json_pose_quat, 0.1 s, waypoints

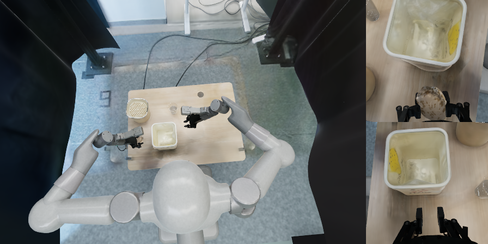R 401 -36 237, -6 65 -76, 100 3 -4, 22. L 327 247 207, 14 -50 -85, -97 -26 0, 32. Camera 79 -2 1292, 30 -1 -95, -7 -100 -1
{"right": {"position": [0.401, -0.036, 0.237], "rotation": [0.264, -0.657, -0.669, -0.226], "gripper": 0.022}, "left": {"position": [0.327, 0.247, 0.207], "rotation": [0.164, 0.764, -0.586, 0.214], "gripper": 0.032}}

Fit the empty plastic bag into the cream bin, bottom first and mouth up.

{"right": {"position": [0.385, -0.088, 0.241], "rotation": [0.294, -0.646, -0.657, -0.255], "gripper": 0.023}, "left": {"position": [0.346, 0.204, 0.207], "rotation": [0.158, 0.748, -0.613, 0.201], "gripper": 0.000}}
